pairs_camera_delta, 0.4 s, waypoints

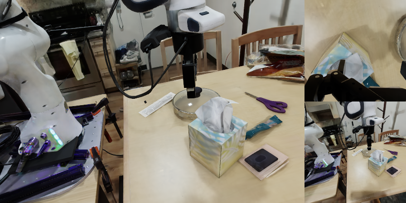R 115 -35 529, 19 83 53, 21 -56 80, 88. Camera 478, -17 -83 -53

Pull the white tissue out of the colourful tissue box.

position x=+21 y=+5 z=-33 rotation rx=+1.0 ry=+4.0 rz=+5.0
